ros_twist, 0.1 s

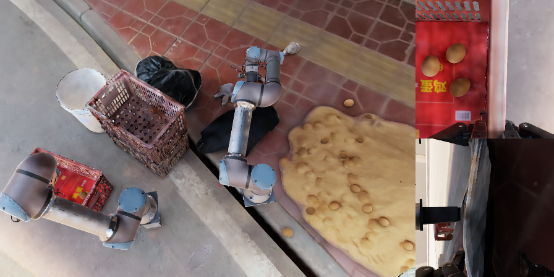R 601 -436 114, -87 15 -47, 46 -12 -88, 71. L 126 853 69, 0 0 -100, -87 50 0, 12. Camera -346 24 1650, 42 -8 -90, -18 -98 0

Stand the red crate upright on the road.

right_twist: {linear: {x: 0.000, y: 0.000, z: 0.000}, angular: {x: 0.00, y: 0.00, z: 0.00}}
right_gripper: {position: 0.072}
left_twist: {linear: {x: 0.000, y: 0.000, z: 0.005}, angular: {x: 0.00, y: 0.00, z: 0.00}}
left_gripper: {position: 0.000}
